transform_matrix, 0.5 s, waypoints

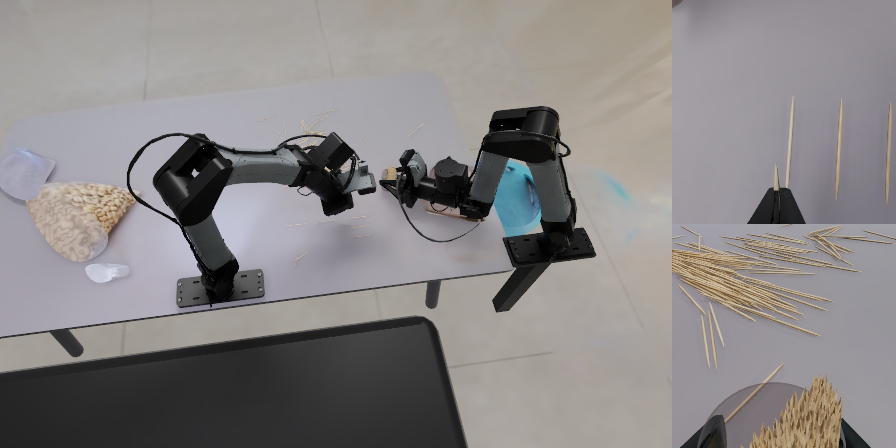R 237 -40 37, 60 76 -26, 78 -62 0, 37. L 153 76 65, 7 -49 -87, -100 -8 -4, 1. Camera -468 199 1037, 50 -7 -86, -14 -99 0
right matrix: 0.157 0.784 0.600 0.237 0.204 -0.620 0.758 -0.040 0.966 0.003 -0.257 0.037; gripper: 0.037
left matrix: 0.047 -0.996 0.070 0.153 -0.869 -0.075 -0.489 0.076 0.493 -0.038 -0.869 0.065; gripper: 0.001

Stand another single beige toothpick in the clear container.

right matrix: 0.157 0.784 0.600 0.237 0.203 -0.620 0.758 -0.040 0.967 0.003 -0.256 0.037; gripper: 0.029
left matrix: 0.035 -0.993 0.112 0.207 -0.398 -0.117 -0.910 0.030 0.917 -0.013 -0.399 0.121; gripper: 0.000
